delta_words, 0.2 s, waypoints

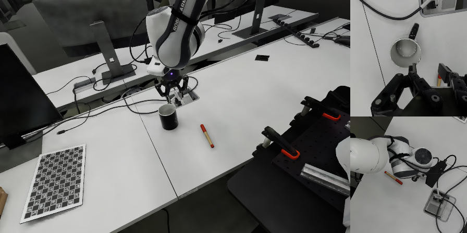R -71 481 616, 1 100 3, 96 -2 27, 48. Camera 635, -10 69 72, 99 15 0

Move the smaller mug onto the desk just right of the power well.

R left 11 down 6 away 4 tipnear 2 cw 6 tipleft 1 close 1
